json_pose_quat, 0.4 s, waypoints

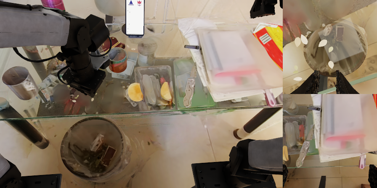R 275 -331 307, 48 -3 -88, -3 -100 1, 94. L 266 108 38, 1 -2 -100, -45 -89 1, 22. Camera -82 0 558, 54 -8 -84, -8 -100 5
{"right": {"position": [0.275, -0.331, 0.307], "rotation": [0.010, 0.969, -0.015, 0.248], "gripper": 0.094}, "left": {"position": [0.266, 0.108, 0.038], "rotation": [0.006, 0.973, -0.229, 0.007], "gripper": 0.022}}

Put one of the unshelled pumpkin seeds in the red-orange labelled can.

{"left": {"position": [0.263, 0.105, 0.011], "rotation": [-0.003, 0.974, -0.225, -0.002], "gripper": 0.023}}
